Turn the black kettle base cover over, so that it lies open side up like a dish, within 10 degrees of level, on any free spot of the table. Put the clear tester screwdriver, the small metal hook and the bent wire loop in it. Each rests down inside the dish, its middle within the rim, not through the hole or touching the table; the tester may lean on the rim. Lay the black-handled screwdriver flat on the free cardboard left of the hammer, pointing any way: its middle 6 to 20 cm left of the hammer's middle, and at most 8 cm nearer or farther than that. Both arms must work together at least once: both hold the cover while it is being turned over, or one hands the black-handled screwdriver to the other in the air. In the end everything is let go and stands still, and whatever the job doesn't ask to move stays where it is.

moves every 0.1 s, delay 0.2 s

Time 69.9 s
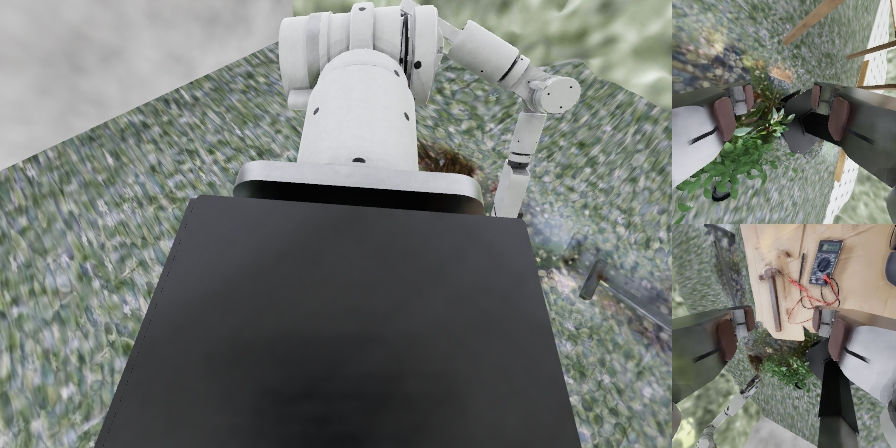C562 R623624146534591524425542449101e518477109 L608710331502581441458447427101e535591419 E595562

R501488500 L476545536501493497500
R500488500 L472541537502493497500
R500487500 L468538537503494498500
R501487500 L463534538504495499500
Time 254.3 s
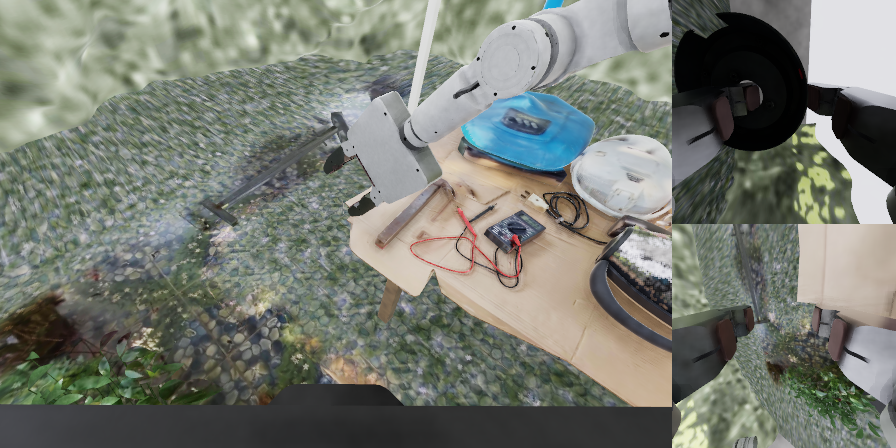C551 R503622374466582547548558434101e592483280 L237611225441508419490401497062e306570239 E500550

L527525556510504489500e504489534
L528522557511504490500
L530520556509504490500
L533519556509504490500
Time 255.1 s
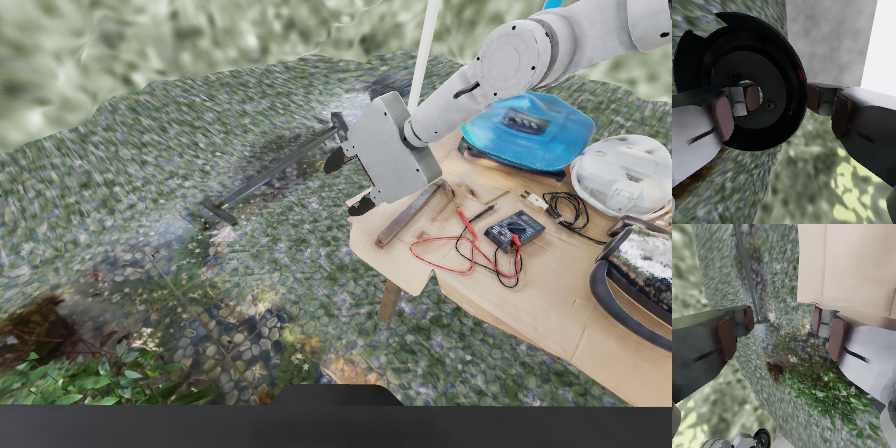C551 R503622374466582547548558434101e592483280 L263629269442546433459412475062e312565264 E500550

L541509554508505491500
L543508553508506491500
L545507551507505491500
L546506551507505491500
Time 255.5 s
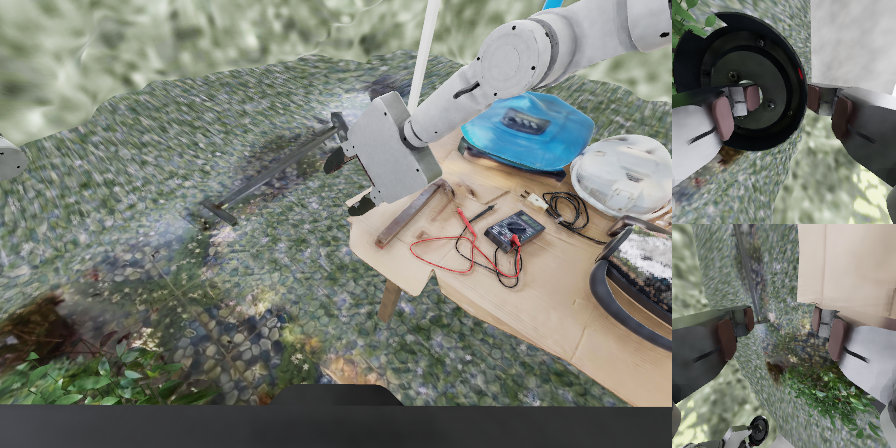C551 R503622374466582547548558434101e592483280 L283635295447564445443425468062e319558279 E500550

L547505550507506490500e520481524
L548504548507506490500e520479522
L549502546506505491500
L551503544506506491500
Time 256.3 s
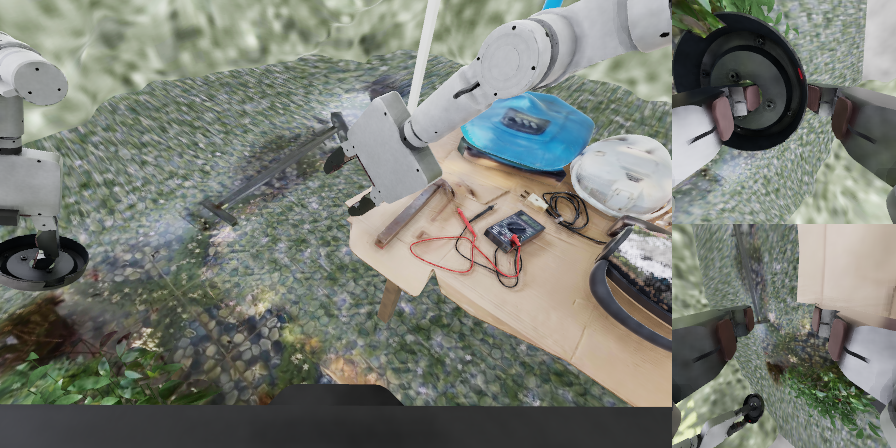C551 R503622374466582547548558434101e592483280 L327639335462586467419452467062e336546297 E500550

L557503536505507492500e525485515
L556502535505507492500
L558502532505507491500
L561503529505507491500
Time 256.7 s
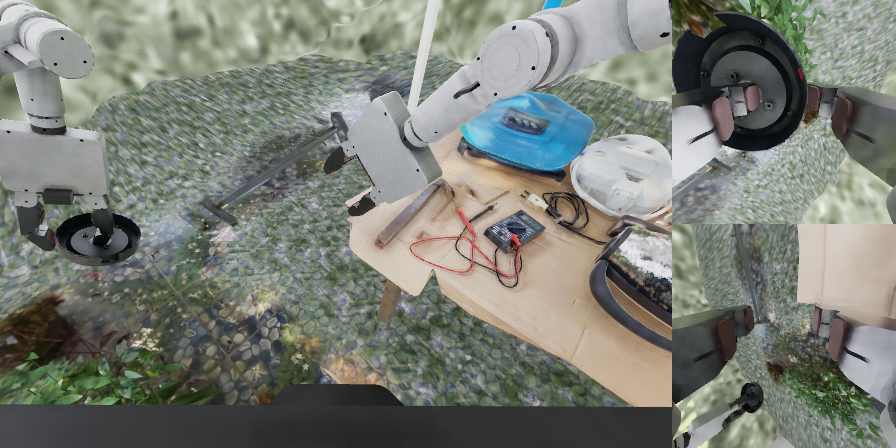C551 R503622374466582547548558434101e592483280 L352641351471593478410466473062e346542304 E500550

L562504527505507491500
L562504525504508491500
L563504522504508492500e522492509
L564504520505508492500e521491508
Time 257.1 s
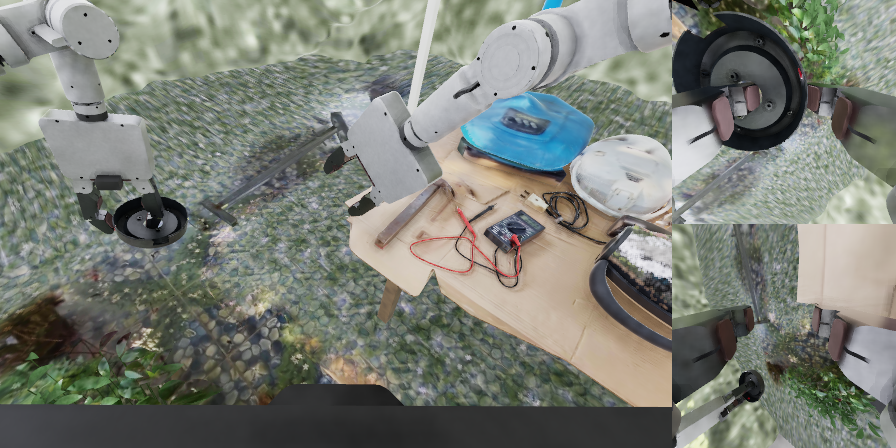C551 R503622374466582547548558434101e592483280 L378642363483598488404481481062e355540308 E500550

L564502516504509491500
L565503513503509491500
L566504510504509492500
L567505506504509492500
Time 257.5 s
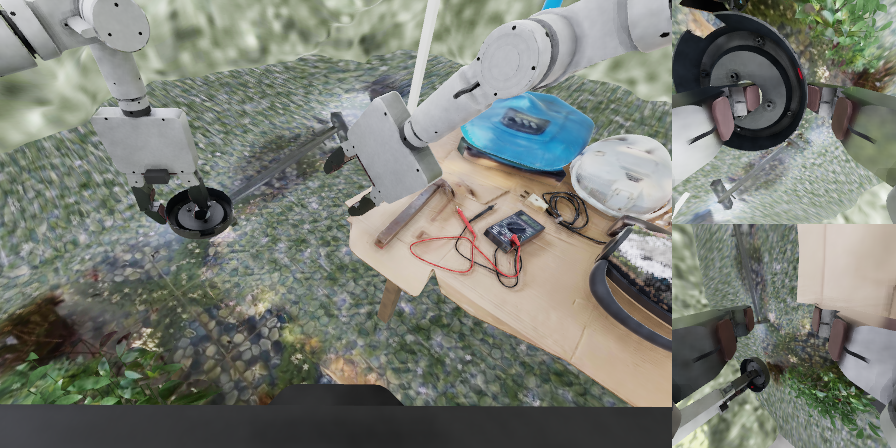C551 R503622374466582547548558434101e592483280 L403643370494600495401493492062e362539312 E500550

L567504502503510492500
L567504500503510492500e520498506
L563504499503509492500e518497504
L556503499503508493500
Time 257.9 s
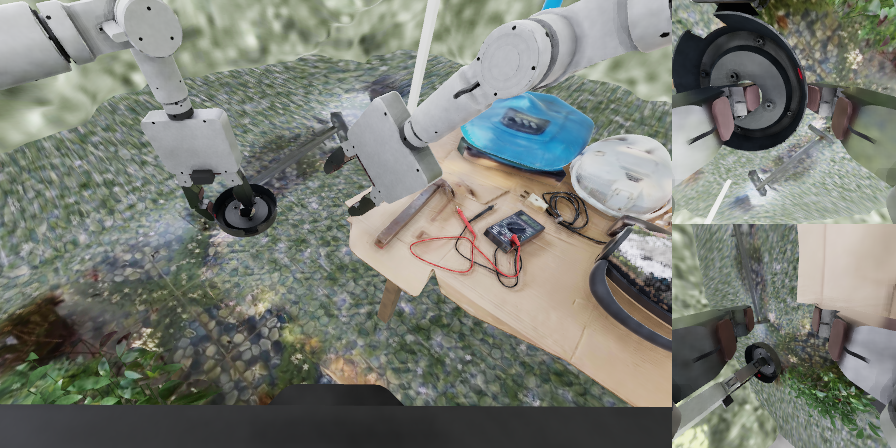C551 R503622374466582547548558434101e592483280 L433644373506600501400506506062e370540315 E500550

L539502499502506496500
L524502499501504498500
L512501500
L502501500
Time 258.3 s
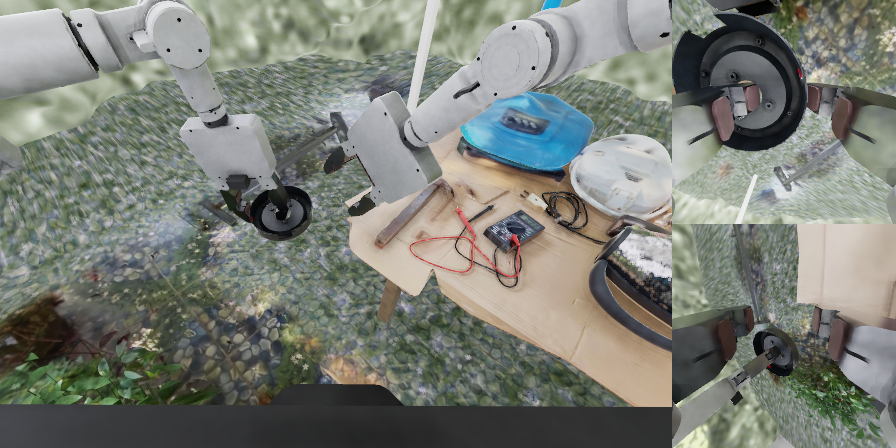C551 R503622374466582547548558434101e592483280 L454645373515599503402514517062e376540316 E500550

hold
hold
R499501501 L505503499
R499502502 L509506498
R499503503 L511509498
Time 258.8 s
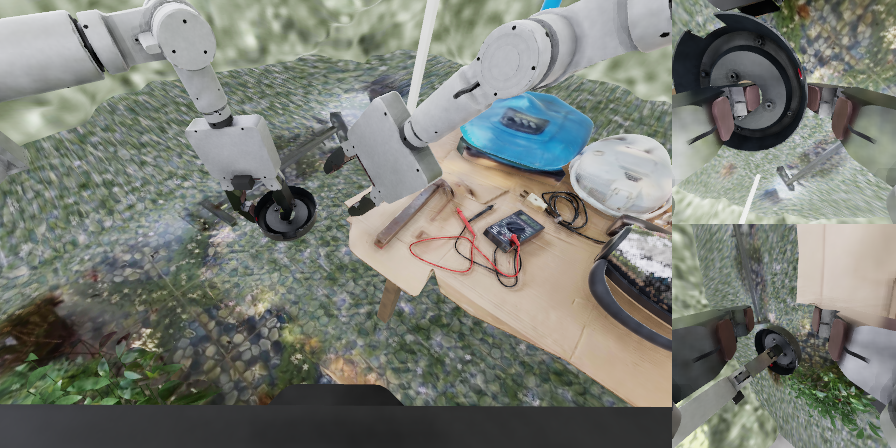C551 R503622374466582547548558434101e592483280 L456645373516599503403515518062e377540317 E500550

R499505503 L514510497
R499505503 L514509497
R498504503 L513508498
R498504503 L513506498
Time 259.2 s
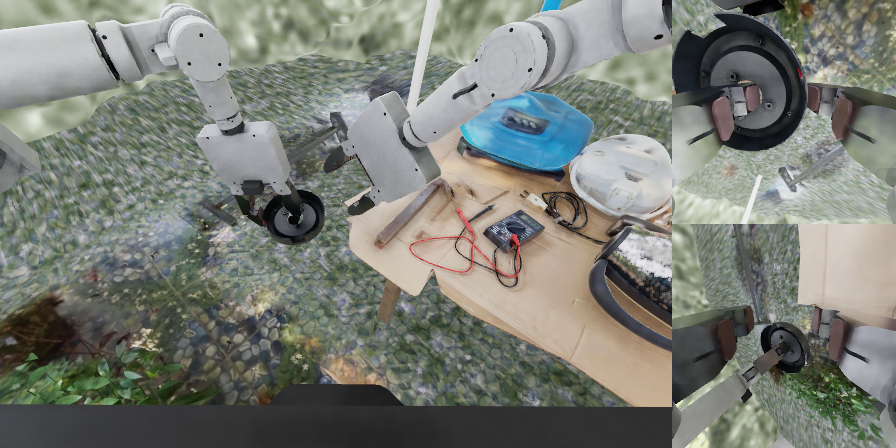C551 R503622375466582547547558434101e592484281 L462649372516599503403515518062e381541318 E500550

R499505503 L512504498
R499505503 L511502499
R498505503 L512501499
R499504503 L511501499
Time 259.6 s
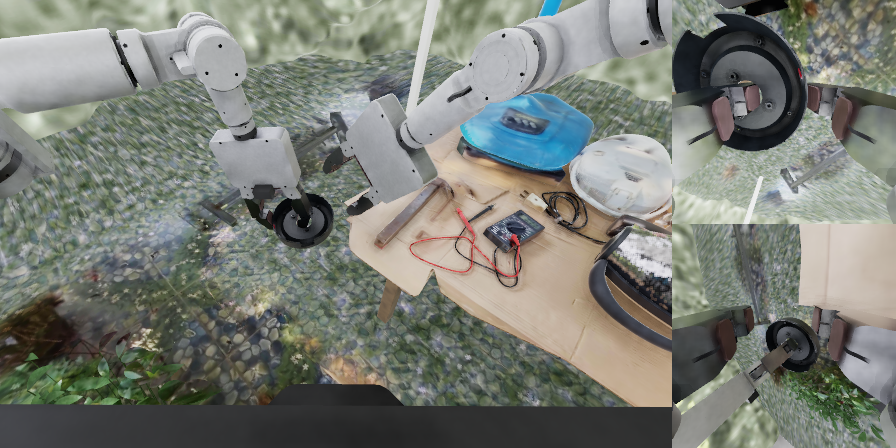C551 R502624377466582547547558433101e591485282 L466651371516599503403515518062e385542318 E500550

R499503502 L509502499
R499502501 L505502500
L501501500
hold
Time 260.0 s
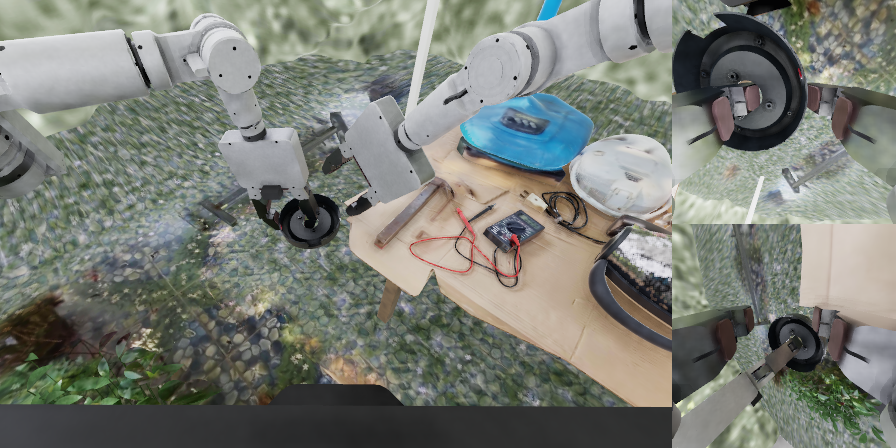C551 R502625378466582547547558434101e591486283 L471651371516599504403515518062e388542319 E500550

hold
R499502502 L501502500
R498503504 L502503500
R498504505 L502503500
R498505505 L503503500
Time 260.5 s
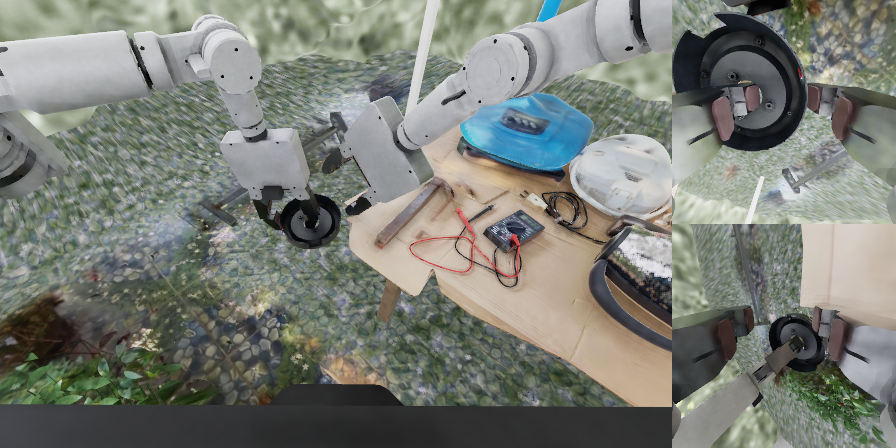C551 R502626379466582547547558434101e590487284 L471652371516599503403515518062e389542319 E500550

R499505503 L503502500
R499505500 L503501500
R500504500 L503501500
R500504500 L503501500
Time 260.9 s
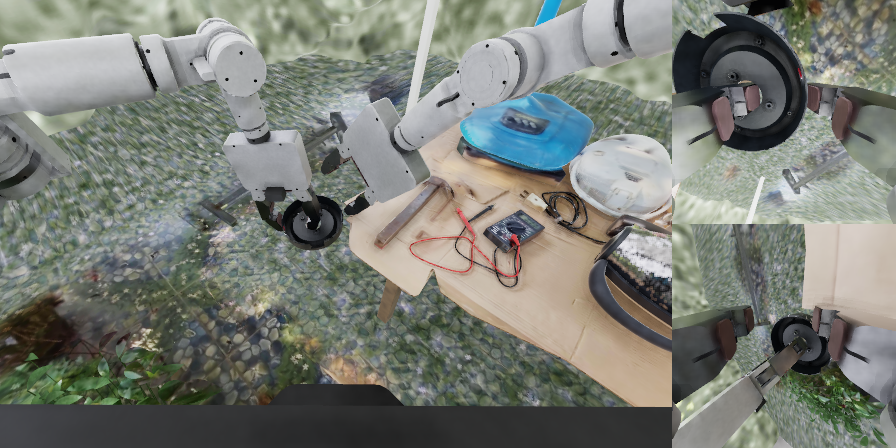C551 R501627380466582547548558434101e590488286 L472652371516599503403515518062e390543319 E500550

R500503500 L502500500
hold
hold
hold
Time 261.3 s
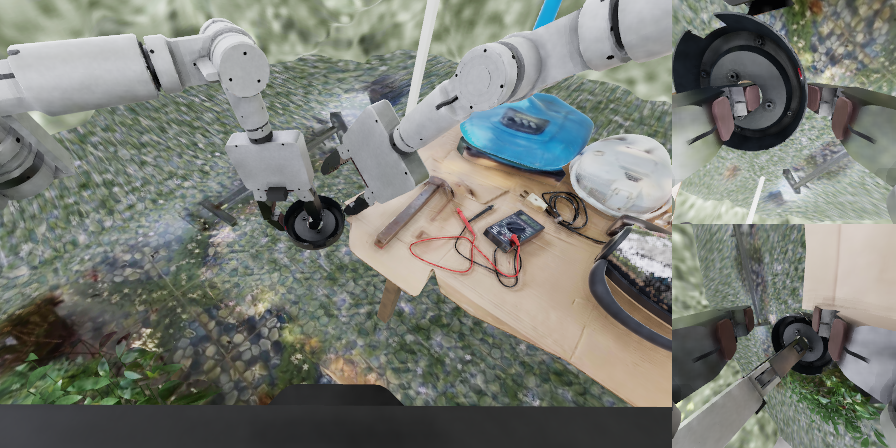C551 R501628380466581547547558434101e589488286 L473652371516599503403515518062e391543319 E500550

R495501499
R491501498
R486501497
R482501496
R482501496
R482500496
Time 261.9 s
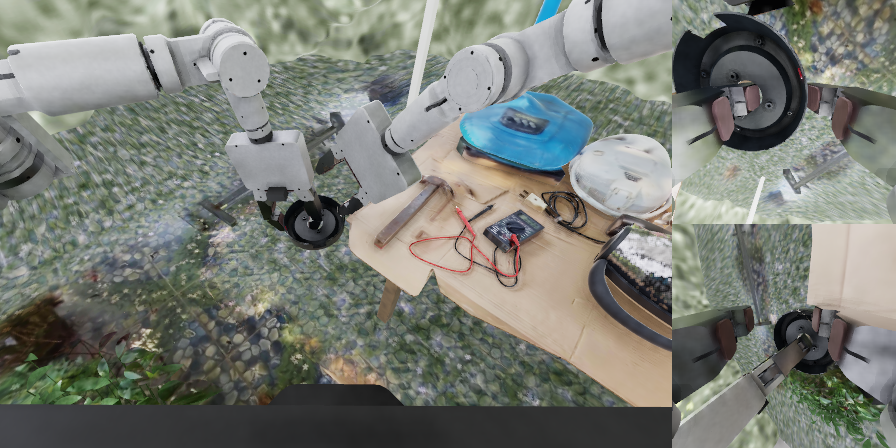C551 R497628380466581548548558434101e586489286 L473652371516599503403515518062e391543319 E500550

R490494498
R498488499
R509486497
R517487495
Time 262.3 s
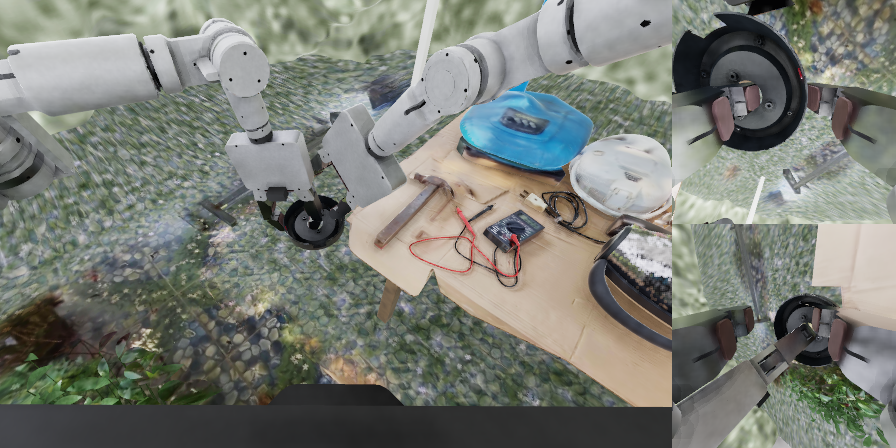C551 R492627378467582547548557434101e582488284 L473652371516599503403515518062e391543319 E500550

R519487494
R519486494
R515489496
R510493497
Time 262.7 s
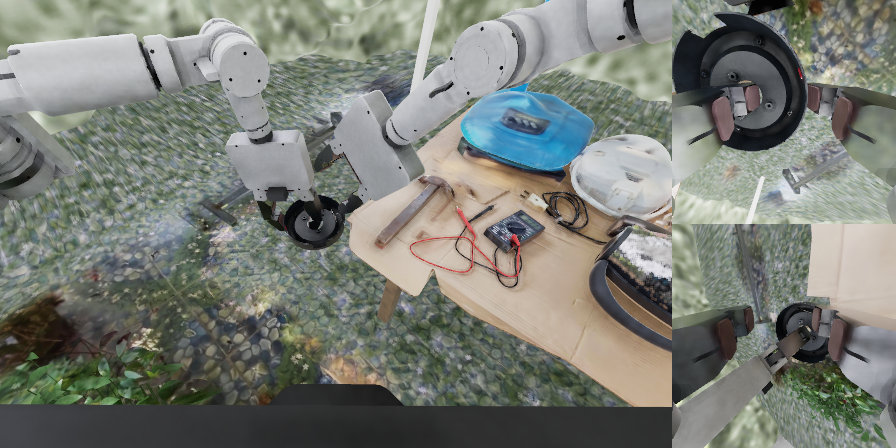C551 R498621376466582547548558434101e587485281 L473652371516599503403515518062e391543319 E500550

R504497498
hold
hold
hold
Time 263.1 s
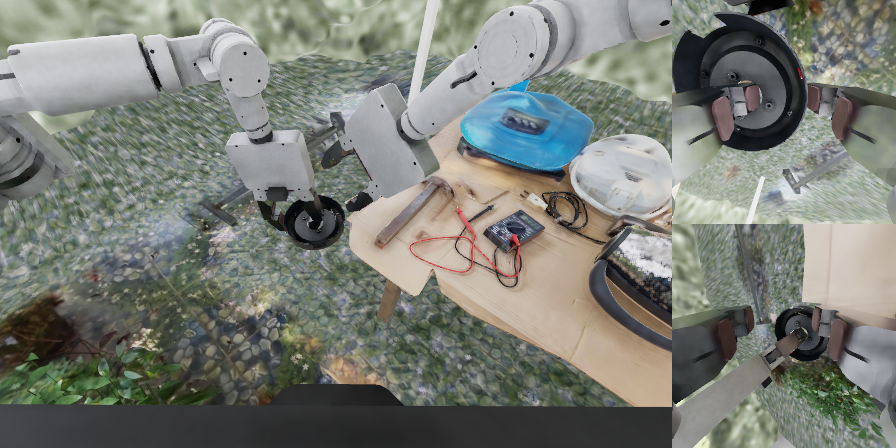C551 R502619375466582547547558434101e592483279 L473652371516599503403515518062e391543319 E500550

R504497499 L496499499
R507493498 L492497499
R514484496 L488496500
R521476493 L486495500
R526471493 L488492496
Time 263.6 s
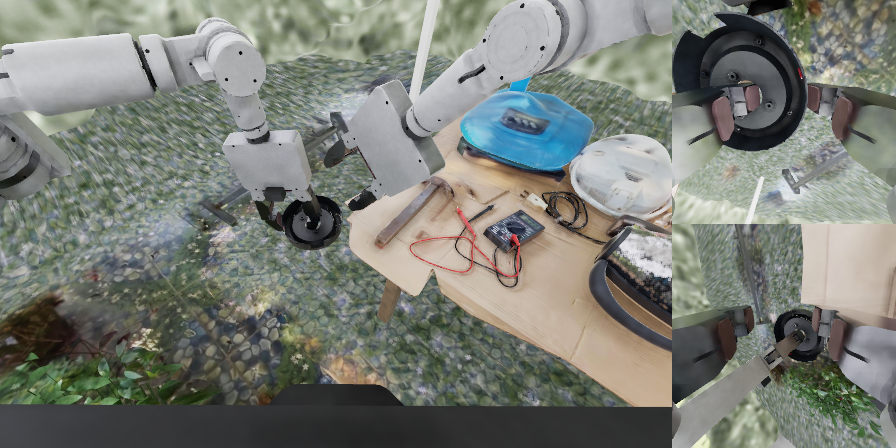C551 R504616374466582547548558433101e595481277 L471652371516599503403515518062e389542319 E500550

R529469493 L490490494500499500500
R532470494500498500500 L495484488499497500500
R533471496500496500500 L499480483498496501500
R534473498499494500500 L500478481498496501500
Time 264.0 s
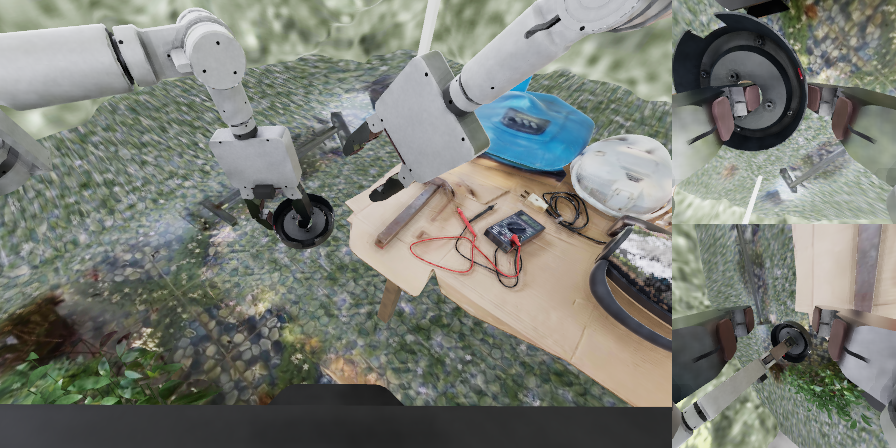C551 R518603370466582546549557434101e610478268 L466647367515599503402515515062e384539318 E500550

R536475498499492499500 L501477480498496500500
R538477500499492500500e539508492 L502478480498496501500
R538477500499492500500e535510493 L502479480498495501500
R539478500498492499500 L504481480498495501500
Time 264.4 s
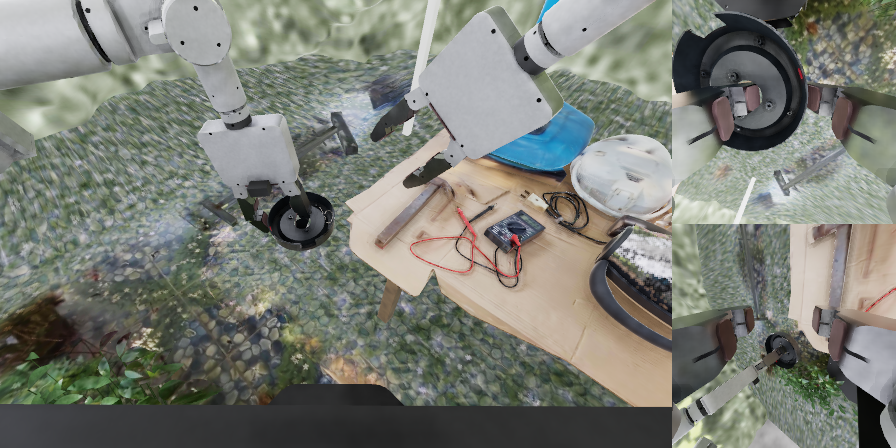C551 R531594368463583541557555439101e626479264 L466639360514599500401514509062e383534316 E500550

R538478501499491499500 L506482479499496501500
R538478501499491500500 L508484478499496500500
R538478500499492500500 L509486477499495500500
R532482501499493500500 L511489476499495501500
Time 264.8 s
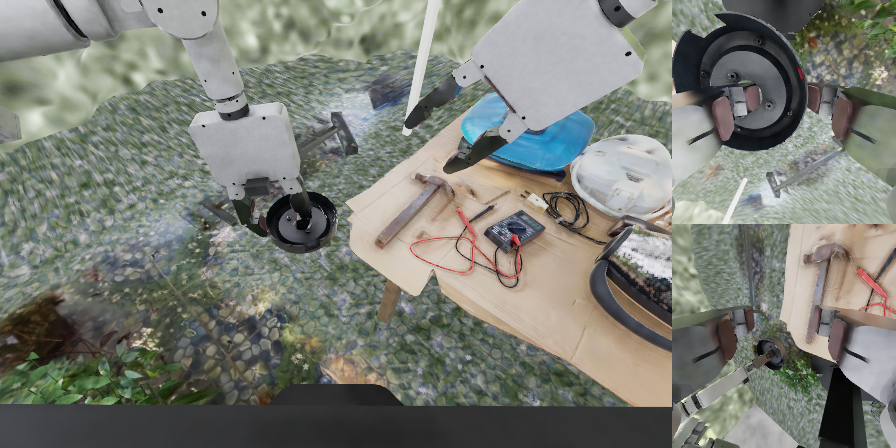C551 R550583367458585532567553448101e640484263 L469630349513599498401513500062e384527314 E500550

R524486501499494500500 L513491476499495501500
R514493501 L515494475500495500500
R506497501 L516495474500495500500e508484493
R502499501 L516496474499494501500e511483492
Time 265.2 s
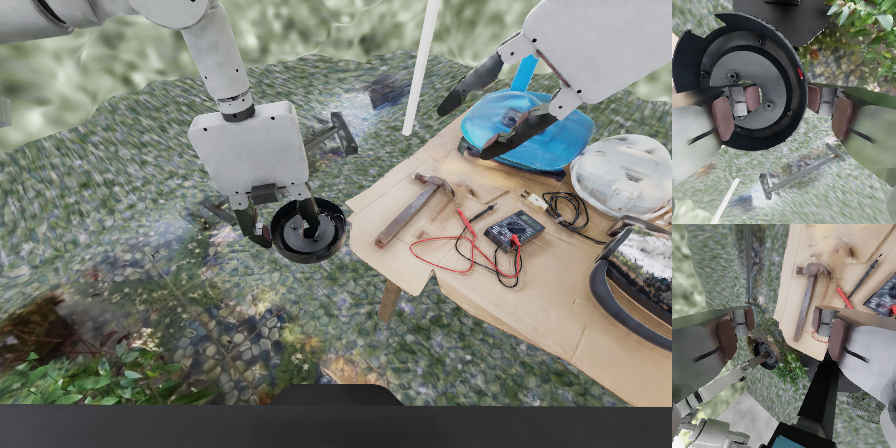C551 R560577367456585528572552454101e646487263 L473626339513599498401513492062e386523312 E500550

L517497475500494501500
L518498474500494500500
L517498473500494500500
L518498473500495501500
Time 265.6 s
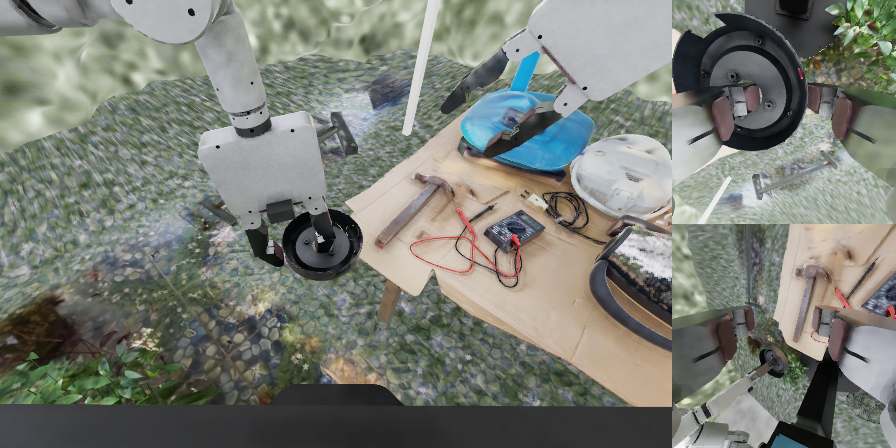C551 R561577368456585528572552454101e647487263 L481624328513599498402512482062e390516309 E500550

L518498473500495501500
L518498473500494500500
L518498474500494500500
L518498474500495500500
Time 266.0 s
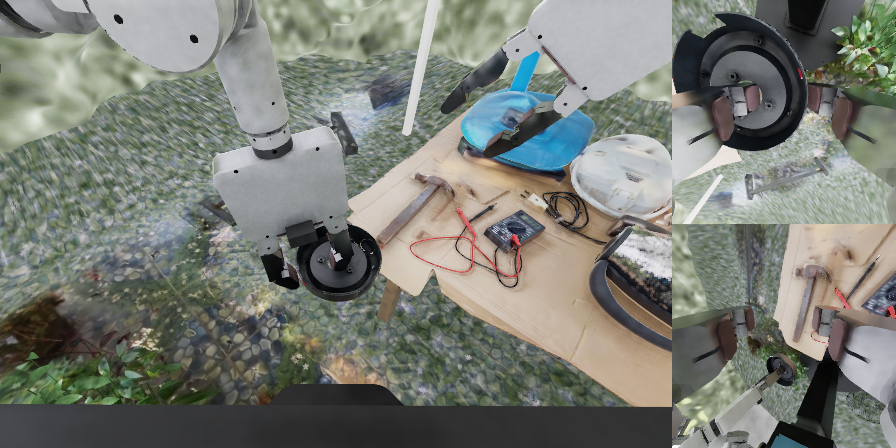C551 R561577368456585528572552454101e647487263 L489623316512599499405512472062e396511306 E500550

L517498474500495500500
L512499482500496501500
L508499489500498501500
L504500494
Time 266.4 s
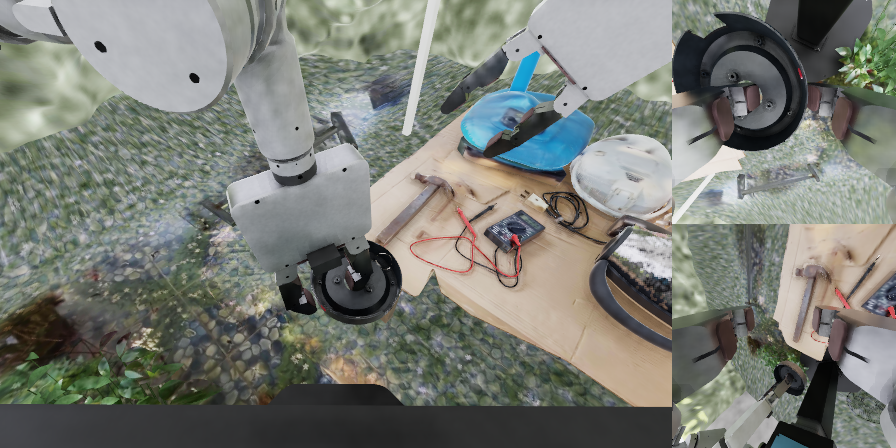C551 R561577368456585528572552454101e647487263 L497622304512599499407511464062e403506302 E500550

hold
hold
hold
B500495495
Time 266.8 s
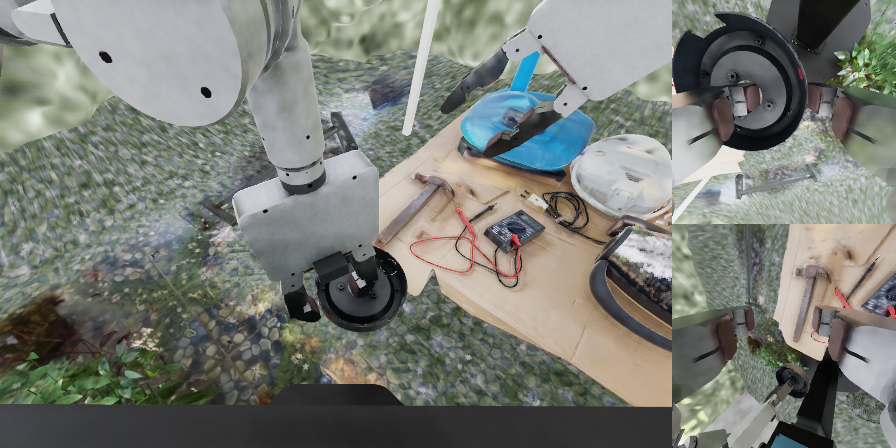C551 R561577368456585528572552454101e647487263 L498622302512599499408511463062e405505301 E500550

B500490489
B501485484
B500482481
B500481478
B500480477
B500480477
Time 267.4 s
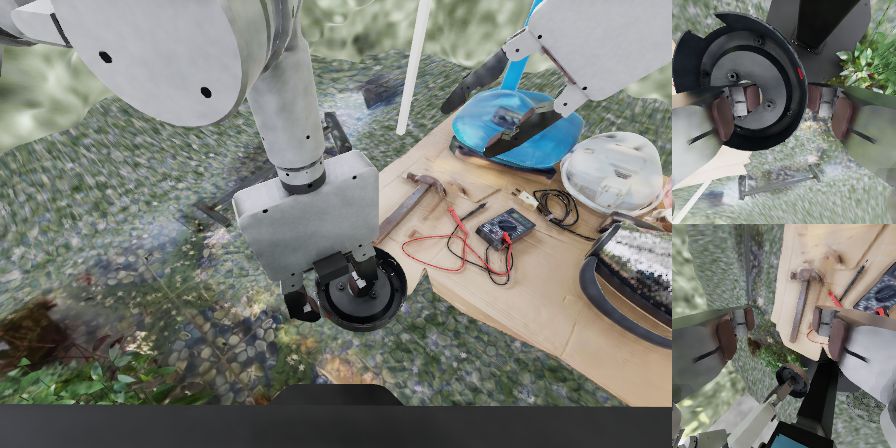C551 R564577367456585528571552453101e648487262 L500622302512599499407511464062e407505302 E500550

B500480477
B500481477
B500481477
B500481477
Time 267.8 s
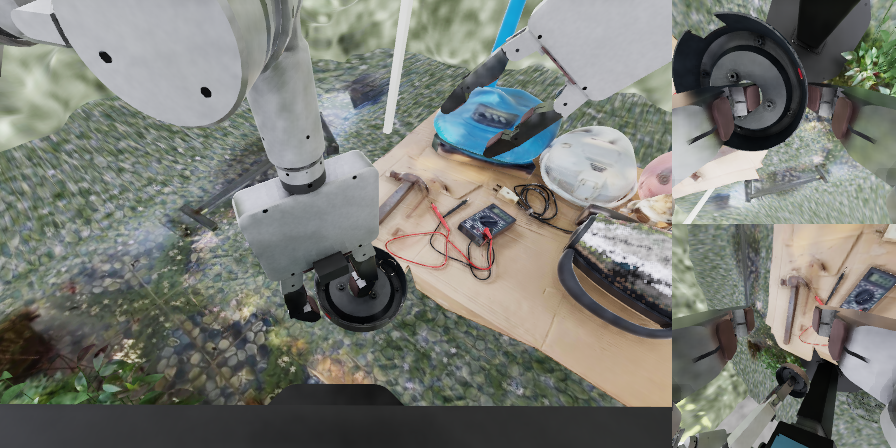C550 R566577374457585529571552453101e650488268 L502623309512599499407511465062e409506310 E500550

B500481477
B500481477
B501481477
B501481477
